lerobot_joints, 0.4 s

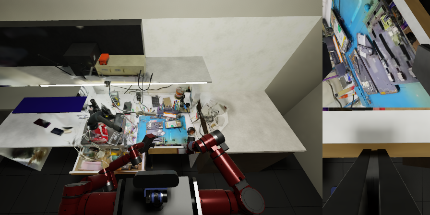R joints 2 114 80 69 -54 0 80, 439 -230 -51, 43 0 -91, 0 -100 0, 0. L joints -111 -99 156 -102 5 77 63, 467 44 96, 53 -49 -69, -51 47 -72, 78. Camera -70 -20 1186, 64 -1 -77, -2 -100 -1
{"right_j1.pos": 1.8, "right_j2.pos": 113.5, "right_j3.pos": 79.8, "right_j4.pos": 68.8, "right_j5.pos": -54.2, "right_j6.pos": -0.3, "right_j7.pos": 80.1, "right_grip.pos": 0, "left_j1.pos": -110.8, "left_j2.pos": -99.0, "left_j3.pos": 155.6, "left_j4.pos": -101.9, "left_j5.pos": 4.5, "left_j6.pos": 76.6, "left_j7.pos": 62.8, "left_grip.pos": 100}

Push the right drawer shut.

{"right_j1.pos": 1.5, "right_j2.pos": 112.5, "right_j3.pos": 80.8, "right_j4.pos": 68.0, "right_j5.pos": -54.7, "right_j6.pos": 0.5, "right_j7.pos": 79.2, "right_grip.pos": 0, "left_j1.pos": -110.8, "left_j2.pos": -99.0, "left_j3.pos": 155.6, "left_j4.pos": -101.9, "left_j5.pos": 4.5, "left_j6.pos": 76.6, "left_j7.pos": 62.8, "left_grip.pos": 100}
